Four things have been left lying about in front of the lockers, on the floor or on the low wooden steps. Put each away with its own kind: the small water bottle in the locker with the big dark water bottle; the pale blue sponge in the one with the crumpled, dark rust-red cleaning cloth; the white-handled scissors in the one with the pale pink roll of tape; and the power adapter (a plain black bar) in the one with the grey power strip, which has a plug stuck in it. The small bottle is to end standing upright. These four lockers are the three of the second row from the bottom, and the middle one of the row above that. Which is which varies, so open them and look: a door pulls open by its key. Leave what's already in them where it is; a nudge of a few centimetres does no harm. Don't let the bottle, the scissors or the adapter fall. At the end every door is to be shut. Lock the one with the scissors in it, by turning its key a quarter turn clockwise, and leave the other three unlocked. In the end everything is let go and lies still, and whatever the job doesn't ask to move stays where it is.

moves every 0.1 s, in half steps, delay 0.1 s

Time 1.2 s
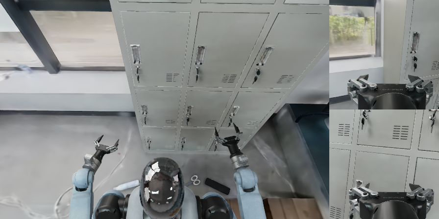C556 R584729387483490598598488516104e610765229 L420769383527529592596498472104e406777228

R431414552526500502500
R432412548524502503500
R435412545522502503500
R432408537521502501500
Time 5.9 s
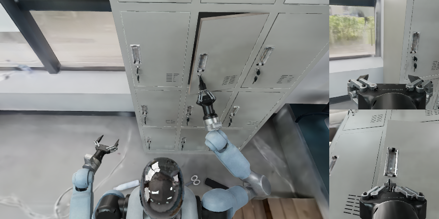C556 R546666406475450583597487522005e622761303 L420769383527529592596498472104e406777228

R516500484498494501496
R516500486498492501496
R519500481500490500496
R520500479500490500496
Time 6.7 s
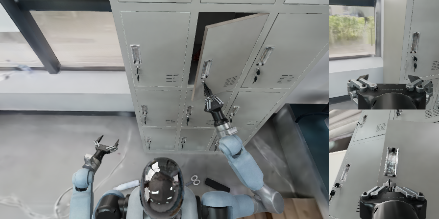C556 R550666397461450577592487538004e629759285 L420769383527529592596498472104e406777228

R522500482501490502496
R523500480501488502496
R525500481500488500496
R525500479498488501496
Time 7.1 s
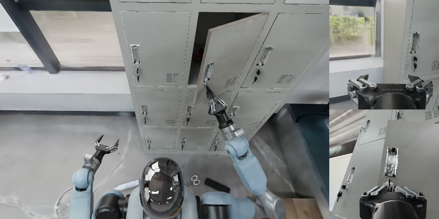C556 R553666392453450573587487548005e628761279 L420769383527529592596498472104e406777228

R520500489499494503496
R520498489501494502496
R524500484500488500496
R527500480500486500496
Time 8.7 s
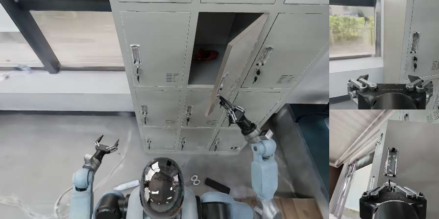C556 R566666378431450553566487574004e625766271 L420769383527529592596498472104e406777228

R534500487500488500496
R532498487498488501496
R523498494499492503496
R523500494500492500496
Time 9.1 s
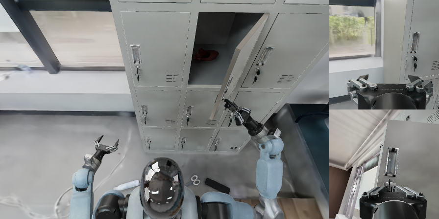C556 R570666375427450547559488580005e626765272 L420769383527529592596498472104e406777228

R529498492500488500496
R533498491500488500496
R533498491499488503496
R535498491499488503496
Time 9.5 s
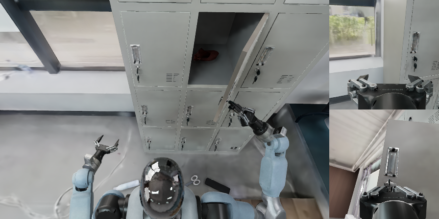C556 R575666372423451539551488585005e627762273 L420769383527529592596498472104e406777228

R526498496501492502496
R526500496501492502496
R530498494501488502496
R532498496500488500496
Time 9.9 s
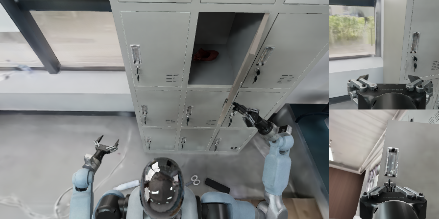C556 R579666370420450533544487589005e629760274 L420769383527529592596498472104e406777228

R528500497500490500496
R527498498498492501496
R527498498499492503496
R523500499501494502496
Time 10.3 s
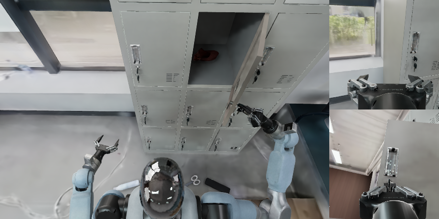C556 R583666368417450527537488592005e631756275 L420769383527529592596498472104e406777228

R521498499501494502496
R519498500500494500496
R520500502500494500496
R518498503
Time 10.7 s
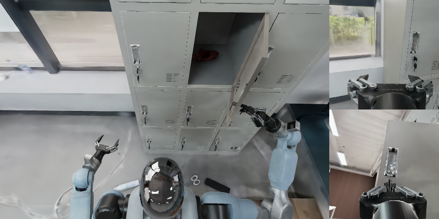C556 R586666368416450522532487594005e632754277 L420769383527529592596498472104e406777228

R516498503499498503496
R516498503499496503496
R518500503
R518500503500498500496
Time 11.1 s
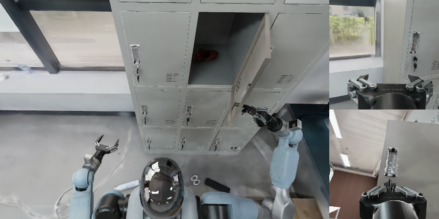C556 R588666367416450519529488595005e633752278 L420769383527529592596498472104e406777228

R518498503500496500496
R516498503
R515498501500498500496
R515498501501496502496
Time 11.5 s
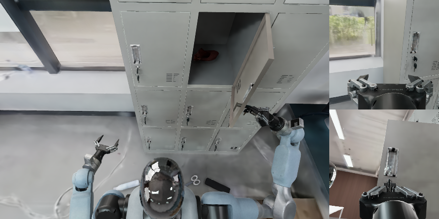C556 R590666367415451516526487596005e634750279 L420769383527529592596498472104e406777228

R515498501
R515498501499496503496
R513500502
R509500503
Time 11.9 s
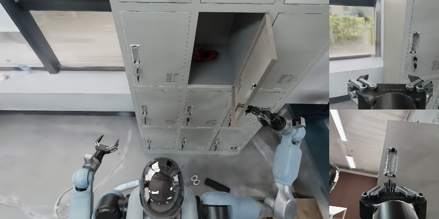C556 R591666367415450514523488597005e634749279 L420769383527529592596498472104e406777228

R508498504
R507498502
R505500503
R505500503
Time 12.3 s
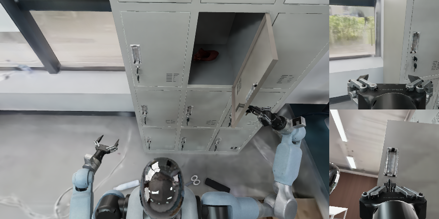C556 R592666366415450514523488597005e634748280 L420769383527529592596498472104e406777228

R505498503
R505498503
R505500503
R505498503500502500540
R505498503500502500540
R528480495502500499540
R551462489501498497540
R542468493500500500540
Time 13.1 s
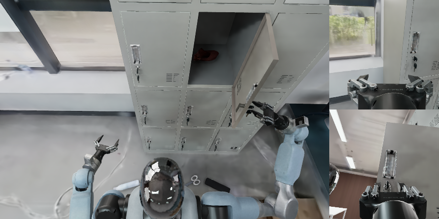C556 R599662366414450514523487596063e635745280 L420769383527529592596498472104e406777228

R516490497500500500540
R499502498500498500532
R497500499500500500519
R497500497500500500508
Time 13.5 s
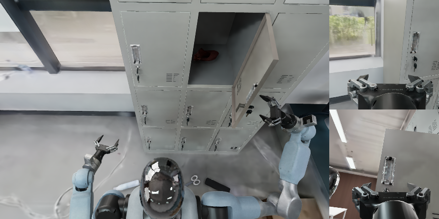C556 R600661366415450515524488596102e636743281 L420769383527529592596498472104e406777228

R495502497
hold
hold
hold
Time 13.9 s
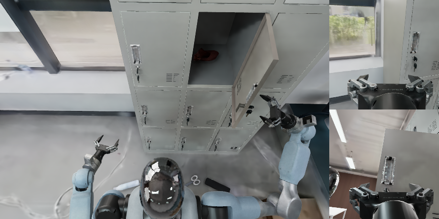C556 R600661366415450514523488596103e636744280 L420769383527529592596498472104e406777228

R524538541485504507500e496514499
R580652640446514526500e483550493
R636826727401528545500e463592478
R594756652428520530500e472568480
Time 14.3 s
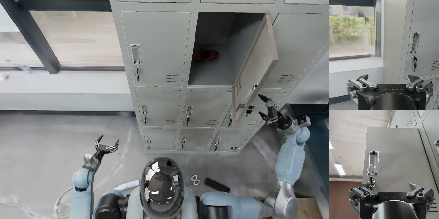C556 R613692390426446540531526592103e633751279 L420769383527529592596498472104e406777228

R584822607421522528500e468566466
R555704558449516517500e481538475
R550816544430516525500e467558464
R539752515442512517500e475538470
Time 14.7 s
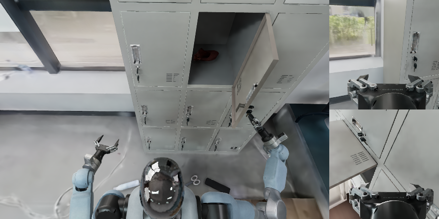C556 R625742405439460568533565568103e627763274 L420769383527529592596498472104e406777228

R522684503462508513500e480530479
R511536496492504503500
R506492500
hold
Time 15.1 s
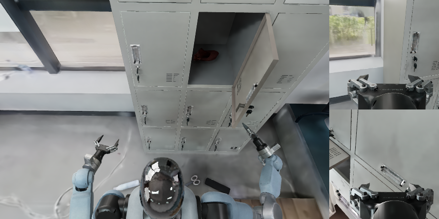C556 R627765405444469576531578555103e625767271 L420769383527529592596498472104e406777228

hold
hold
R497518503496500499500e500500500
R480560515489500497500e495508504
R454620528475500494500e485520507
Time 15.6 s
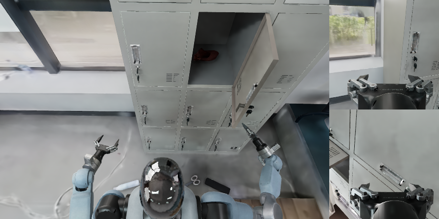C556 R626770406443472578532579552103e624768272 L420769383527529592596498472104e406777228

R425680535463500491500e476532510
R394724531456498489500e471538514
R364762515450494483500e465544520
R337788493446488478500e458548525
